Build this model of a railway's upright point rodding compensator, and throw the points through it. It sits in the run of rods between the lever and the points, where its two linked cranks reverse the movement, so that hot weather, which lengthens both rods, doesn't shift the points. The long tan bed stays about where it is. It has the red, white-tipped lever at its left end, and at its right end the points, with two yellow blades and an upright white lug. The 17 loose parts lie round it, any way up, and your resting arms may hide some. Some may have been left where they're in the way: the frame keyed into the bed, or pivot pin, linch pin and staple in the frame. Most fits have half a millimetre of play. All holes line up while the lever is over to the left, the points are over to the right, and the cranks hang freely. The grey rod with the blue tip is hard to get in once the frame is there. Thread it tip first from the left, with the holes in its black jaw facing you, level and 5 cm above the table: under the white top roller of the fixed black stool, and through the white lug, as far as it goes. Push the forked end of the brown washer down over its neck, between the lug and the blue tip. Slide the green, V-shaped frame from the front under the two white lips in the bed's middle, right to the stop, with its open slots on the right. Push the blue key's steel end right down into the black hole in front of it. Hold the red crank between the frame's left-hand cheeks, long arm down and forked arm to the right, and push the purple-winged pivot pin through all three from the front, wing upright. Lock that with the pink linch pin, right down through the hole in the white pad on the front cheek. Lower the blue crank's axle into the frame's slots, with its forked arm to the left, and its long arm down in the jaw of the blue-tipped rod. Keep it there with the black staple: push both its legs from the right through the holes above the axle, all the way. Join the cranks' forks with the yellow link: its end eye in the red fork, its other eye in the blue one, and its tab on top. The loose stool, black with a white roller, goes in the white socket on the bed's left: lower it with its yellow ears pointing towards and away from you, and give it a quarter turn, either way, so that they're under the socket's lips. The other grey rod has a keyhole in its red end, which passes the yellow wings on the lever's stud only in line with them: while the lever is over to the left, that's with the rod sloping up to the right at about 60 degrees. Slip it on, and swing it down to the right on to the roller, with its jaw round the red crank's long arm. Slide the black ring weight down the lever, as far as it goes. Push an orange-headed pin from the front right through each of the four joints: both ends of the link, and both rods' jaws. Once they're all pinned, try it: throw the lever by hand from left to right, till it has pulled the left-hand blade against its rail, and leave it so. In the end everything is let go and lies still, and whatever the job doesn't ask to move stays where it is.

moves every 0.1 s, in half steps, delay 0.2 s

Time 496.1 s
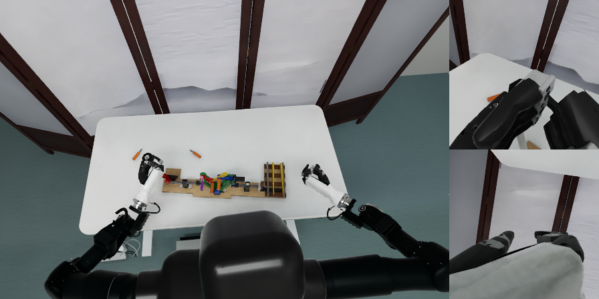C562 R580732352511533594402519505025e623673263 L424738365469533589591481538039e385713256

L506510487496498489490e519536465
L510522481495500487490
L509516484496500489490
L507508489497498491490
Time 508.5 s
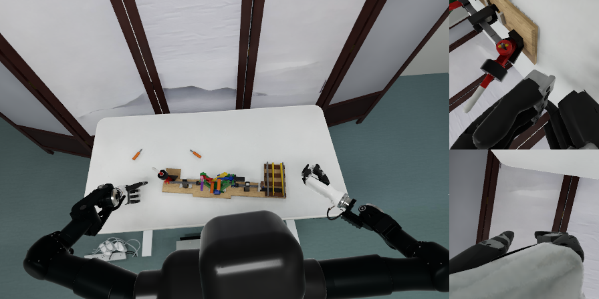C562 R580732352511533594402519505025e623673263 L410768355555539574433574511022e382688271

L448518538502512535500e522486547
L452502554507514536500
L453502553505514537500
L459504551505514537500
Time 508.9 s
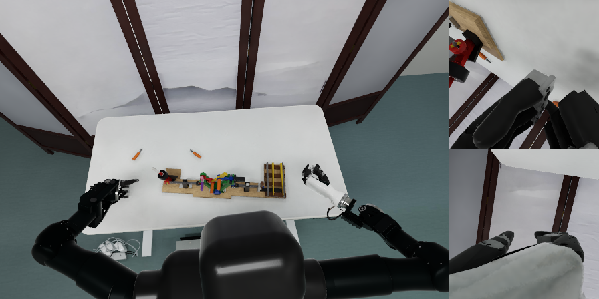C562 R580732352511533594402519505025e623673263 L398772362549552570417553518022e385687279

L462504554506516534500
L468502559506516534500e538500550
L473498559504516535500e543500553
L490488572508518533500
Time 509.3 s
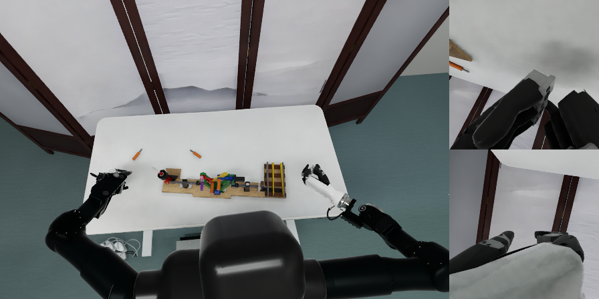C562 R580732352511533594402519505025e623673263 L388774373540564566408526530022e391689289

L498494565508518529500
L505500543505512519500
L511504530502510512500
L513506525502508510500
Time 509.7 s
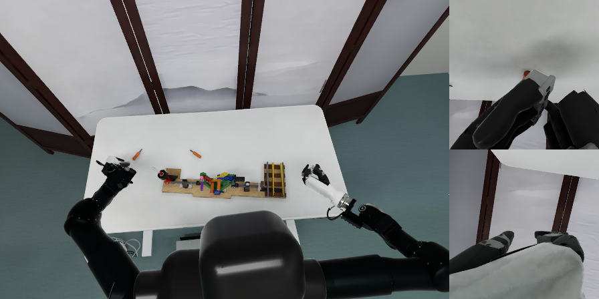C562 R580732352511533594402519505025e623673263 L386772384534567566409507540022e398691296

L514508520501506508500e527506522
L512508515501506508500e526504518
L511498519503506508500
L508500516502504506500
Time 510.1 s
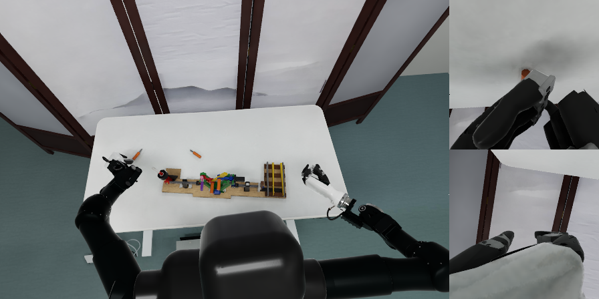C562 R580732352511533594402519505025e623673263 L389774388533569565411501545022e403693300

L507502514501504504500
L508506510499504504500
L506506511500504506500
L504504505
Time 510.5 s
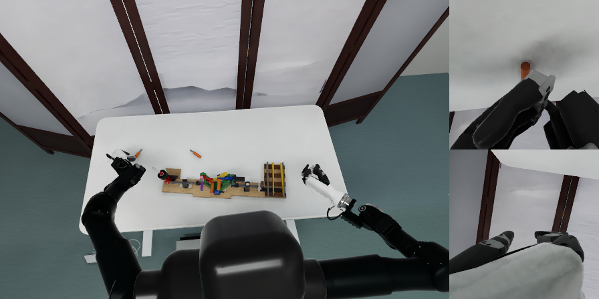C562 R580732352511533594402519505025e623673263 L391774392532569565412497547022e406694302

hold
L497502499
L497502499
L497502497
